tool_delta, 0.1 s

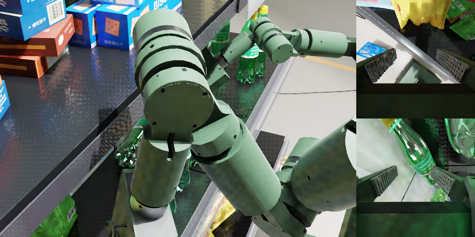R -68 610 942, -77 62 -14, 47 41 -78, 75. L -75 515 340, -22 97 11, -24 -16 96, 85. Camera 685, 0 55 84, 100 0 0

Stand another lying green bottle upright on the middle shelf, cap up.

R499505508493509487502
